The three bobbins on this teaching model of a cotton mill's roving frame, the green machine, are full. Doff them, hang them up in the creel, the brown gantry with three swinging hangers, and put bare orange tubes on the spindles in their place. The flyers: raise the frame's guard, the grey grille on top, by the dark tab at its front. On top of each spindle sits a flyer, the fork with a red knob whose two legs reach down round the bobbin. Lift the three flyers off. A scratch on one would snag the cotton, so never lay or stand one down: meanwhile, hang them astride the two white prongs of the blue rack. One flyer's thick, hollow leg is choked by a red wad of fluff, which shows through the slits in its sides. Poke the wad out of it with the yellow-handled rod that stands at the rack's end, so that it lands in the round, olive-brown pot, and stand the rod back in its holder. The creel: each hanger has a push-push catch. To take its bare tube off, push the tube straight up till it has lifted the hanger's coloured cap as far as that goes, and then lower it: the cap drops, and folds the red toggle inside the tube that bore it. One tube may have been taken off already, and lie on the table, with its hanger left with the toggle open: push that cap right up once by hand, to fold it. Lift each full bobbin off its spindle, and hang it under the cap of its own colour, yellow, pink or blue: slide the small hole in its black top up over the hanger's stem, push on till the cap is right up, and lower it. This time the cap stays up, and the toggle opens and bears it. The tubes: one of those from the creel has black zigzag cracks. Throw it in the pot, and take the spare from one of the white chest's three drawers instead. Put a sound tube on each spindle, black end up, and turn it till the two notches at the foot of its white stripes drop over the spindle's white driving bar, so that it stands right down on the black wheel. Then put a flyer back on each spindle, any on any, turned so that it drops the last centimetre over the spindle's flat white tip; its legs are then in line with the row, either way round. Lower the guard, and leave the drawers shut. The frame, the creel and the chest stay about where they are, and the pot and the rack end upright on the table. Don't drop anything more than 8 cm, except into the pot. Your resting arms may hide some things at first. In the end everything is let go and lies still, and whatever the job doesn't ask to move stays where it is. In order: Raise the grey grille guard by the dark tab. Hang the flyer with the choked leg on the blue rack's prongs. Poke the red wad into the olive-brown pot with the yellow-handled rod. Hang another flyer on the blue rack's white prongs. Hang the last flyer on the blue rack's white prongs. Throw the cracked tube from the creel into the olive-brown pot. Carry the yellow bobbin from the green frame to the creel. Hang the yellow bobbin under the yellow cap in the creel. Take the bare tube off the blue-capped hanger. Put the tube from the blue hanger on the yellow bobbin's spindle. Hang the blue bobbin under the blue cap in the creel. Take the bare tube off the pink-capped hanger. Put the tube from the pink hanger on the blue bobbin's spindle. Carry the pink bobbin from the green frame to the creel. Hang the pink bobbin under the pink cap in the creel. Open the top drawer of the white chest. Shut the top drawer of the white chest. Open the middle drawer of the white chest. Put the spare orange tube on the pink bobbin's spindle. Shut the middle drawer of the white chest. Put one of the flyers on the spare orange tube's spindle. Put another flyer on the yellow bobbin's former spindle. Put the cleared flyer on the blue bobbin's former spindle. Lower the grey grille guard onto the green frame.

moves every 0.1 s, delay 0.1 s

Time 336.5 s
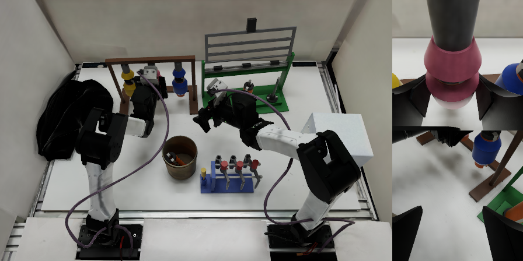C559 R501700391423526558560498580084 L457708433506502600600498494060

L498523495492500502490
L499521496492500502490
L499518497493500502490
L499512498495500501490
L499506499
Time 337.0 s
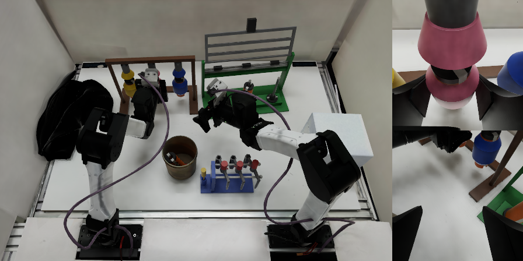C559 R501700391423526558560498580084 L457713432506507600600499494060

L499504499
L500504499
L500504499
L500504499
L500504499
L500504499
L500504499
L500504499
L500504499
L500504499
L500504499
L500502499
L500499500
L500499500498500501515
L500499500498500501515
L500499500499500501514
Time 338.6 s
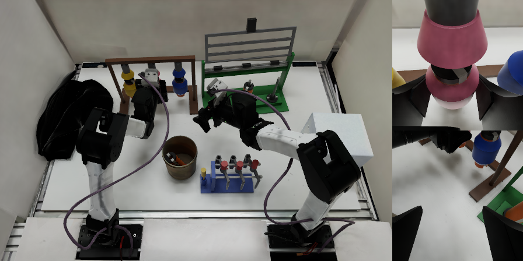C559 R501700391423526558560498580084 L457716432506512599600500494072

L500488503504500499500
L501479505508500498500
L502476506509500498500
L502476506509500498500
L501476506509500498500
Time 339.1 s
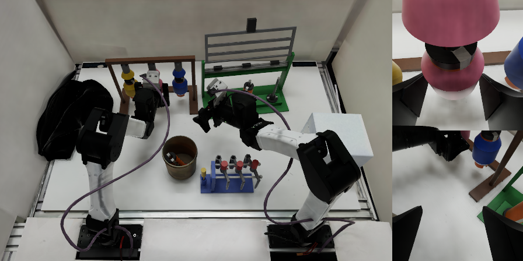C559 R501700391423526558560498580084 L456719431506517598600501494073

L501477506509500498500
L501479505508500499500
L501483504506500499500
L501488503504500500500
L500492502
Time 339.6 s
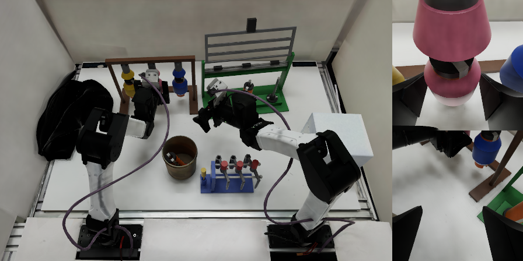C559 R501700391423526558560498580084 L457714432506510599600499494073

L500494501
L500495501
L500496501
L500496501
L499496501
L499496501
L500497501
hold
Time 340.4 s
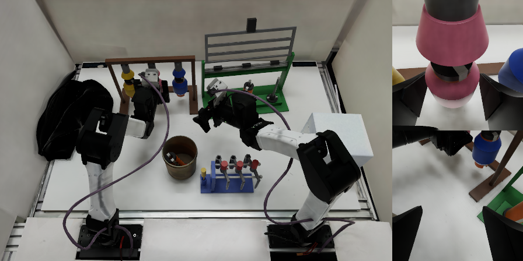C559 R501700391423526558560498580084 L457713432506509599600499494073

hold
hold
L500503499
L500503499
L500503499
L499503499
L500502499
L500502499
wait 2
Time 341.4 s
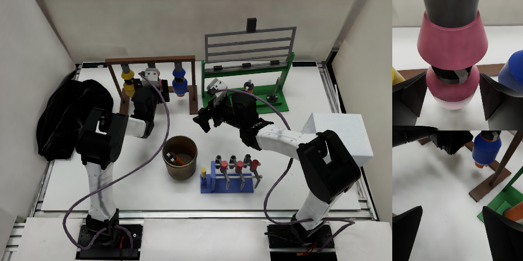C559 R501700391423526558560498580084 L457713432506509599600500494073

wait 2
R508501503499507500500 L499501494
R517501506498514500500 L498501489501499499500
R528501503497522501493 L497502477
R536498500497527502493 L497504466
R541490497498530504490 L498504462
R540482496500531505495 L501500463
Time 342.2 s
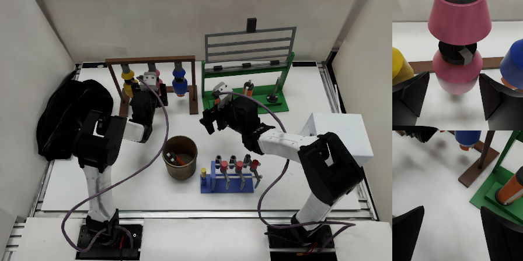C559 R510705391438532572576500565077 L455714425505511599600500495073

R538482493500531506492 L502498471503501498500
R539488491498530505495 L502500476503501498500
R540493490497530504491 L502501486
R541496490496530504494 L502504491
R541498488496530503491 L502504494
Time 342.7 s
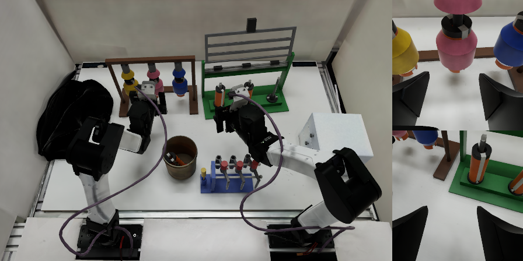C559 R523701388464529588593504537065 L455712418505508600600500495073

R542500487495530503494 L502505494
R542500486495530503491 L502506494
R542501485495530503494 L502506494
R542502484495530503492 L502506495
R542504483495530503495 L501504497
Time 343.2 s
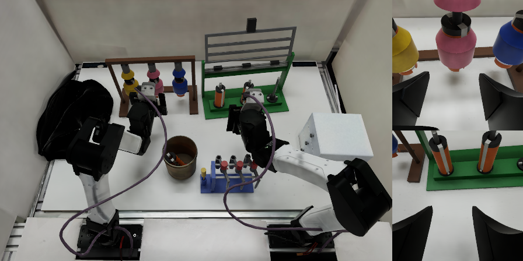C559 R536700385492532594599509505054 L456713416506508600600500494073

R542504483495530503492 L500502499
R542502484496530503494 L500502500
R541499484496529503491 L500503500
R539494486498529504494 L500503500
R539491487499529504491 L500503500
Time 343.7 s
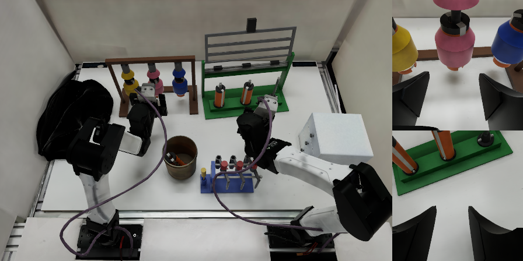C559 R548704380521539590596511473041 L456712416506507600600499494073

R540491487499530504494 L500503500
R542493486498531503491 L500503500
R543495485497531502495 L500503500
R545500484495531501494 L500503500
R546504482494530499500 L500503500
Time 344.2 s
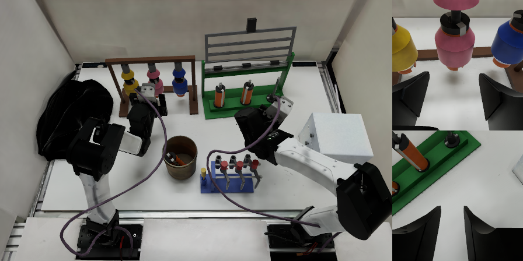C559 R558701378544544579581518445031 L456712416506507600600499494073

R547504480493530498500 L500503500
R547502479493529498500 L500503500
R546500479493529497500 L500503500
R546499478493529496500 L500503500
R545498477492528495500 L500503500
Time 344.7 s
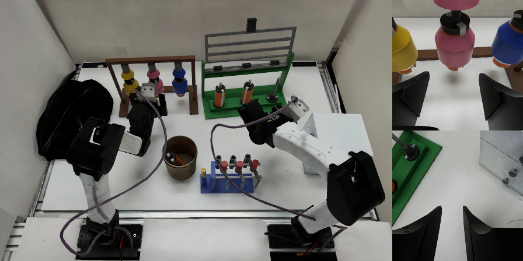C559 R571704375564552557558517420029 L456712416506507600600499494073

R543497476492525494500 L500503500
R536495478493520494500 L500503500
R531493479493516494500 L500503500
R526492482493513494500 L500502500
R523492483492511494500
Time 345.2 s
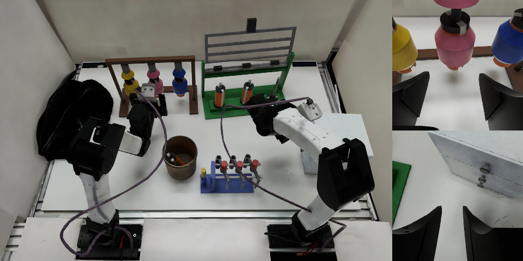C559 R581706371575555536536512407029 L456713416506507600600499494073

R521492484492509494500
R518493485493507494500
R517493485492506494500
R516492486491505494500
R516491487490504494500
